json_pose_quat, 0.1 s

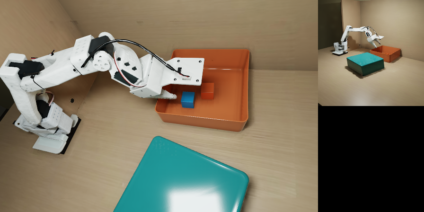R 304 109 104, 52 14 -84, -3 -98 -18, 54. Camera 403 -98 396, -33 46 -82, 94 25 -24
{"arm": {"position": [0.304, 0.109, 0.104], "rotation": [0.085, -0.959, 0.039, -0.267], "gripper": 0.054}}

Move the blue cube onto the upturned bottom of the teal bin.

{"arm": {"position": [0.314, 0.123, 0.076], "rotation": [0.078, -0.967, 0.025, -0.241], "gripper": 0.053}}
